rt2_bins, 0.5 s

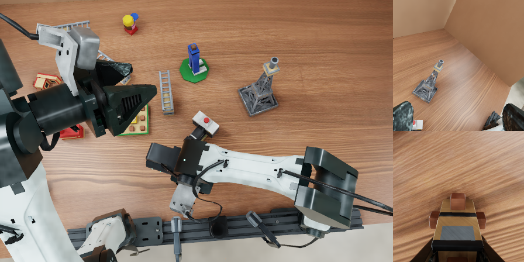R 123 54 58, 0 0 -100, 41 91 0, 31. L 211 128 477, 44 -85 -29, -73 -53 43, 63. Camera -4 50 883, 31 -1 -95, -7 -100 -1

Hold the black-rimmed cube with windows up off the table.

0 129 130 146 132 127 127 214 135 128 121 130 138 130 84
